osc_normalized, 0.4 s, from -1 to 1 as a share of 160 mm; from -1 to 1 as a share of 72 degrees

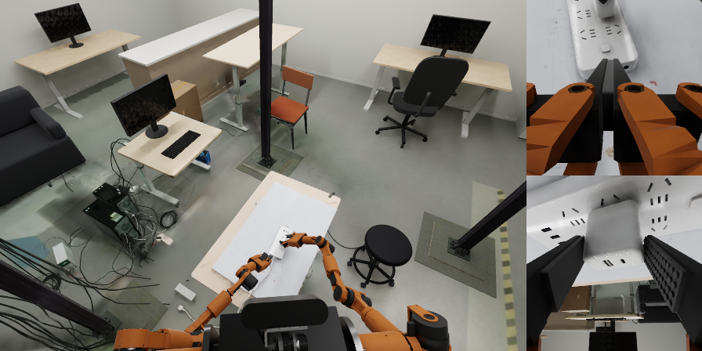R 666 -125 76, 47 44 -76, -67 74 1, 49. L 551 -31 89, 52 -48 -71, -68 -73 0, 0. Camera -81 43 1457, 68 -4 -73, -7 -100 -1

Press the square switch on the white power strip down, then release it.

[0.020, 0.003, -0.029, 0.000, 0.000, 0.000, 0.83, 0.292, -0.229, -0.148, -0.003, -0.004, 0.000, 1.00]
